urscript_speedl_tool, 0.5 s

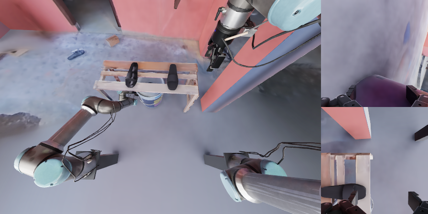R 225 368 376, -1 100 0, -7 0 -100, 88. L -231 1129 694, 76 56 33, 40 -80 45, 87. Camera 1178, 0 92 38, 100 1 0

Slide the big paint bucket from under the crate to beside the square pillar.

speedl(in_tool([0.000, 0.000, 0.000, 0.00, 0.00, 0.00]), a=5) # right
rq_move(1) # right
speedl(in_tool([-0.014, 0.007, 0.003, 0.00, -0.01, 0.00]), a=5) # left
rq_move(0) # left
